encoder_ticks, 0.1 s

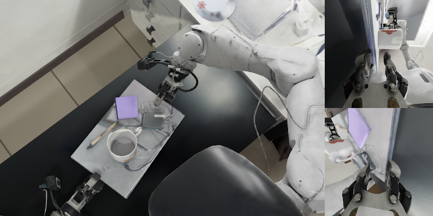R joints -16 -46 -4 -64 36 -10 64, 423 -163 9, -15 70 -70, 16 -69 -71, 46. L joints 50 -34 -10 -78 -55 -40 -40, 347 154 34, 26 -95 -15, 4 -14 99, 33. Camera 174 28 1206, 18 -15 -97, -63 -78 0
1871,1525,2001,1318,2459,1931,2781,46,2618,1664,1939,1159,1420,1588,1592,33

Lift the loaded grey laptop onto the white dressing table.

1866,1521,2000,1312,2462,1929,2783,44,2618,1660,1939,1158,1421,1589,1596,30
